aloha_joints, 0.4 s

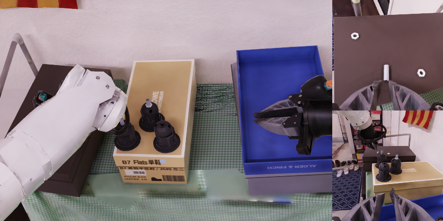R joints 7 -51 -15 -69 82 3 51, 552 -2 213, 17 93 -34, 98 -18 -1, 15. L joints -24 -48 33 -74 -168 -15 77, 569 388 144, 30 50 -81, 93 -34 14, 16. Camera -2 3 957, 61 18 -78, 11 -98 -14
[-0.416, -0.832, 0.578, -1.298, -2.937, -0.268, 1.343, 0.18, 0.114, -0.889, -0.261, -1.205, 1.438, 0.056, 0.882, 0.17]

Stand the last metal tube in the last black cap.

[-0.318, -0.816, 0.511, -1.246, -2.876, -0.244, 1.321, 0.19, 0.114, -0.889, -0.261, -1.205, 1.438, 0.056, 0.882, 0.17]
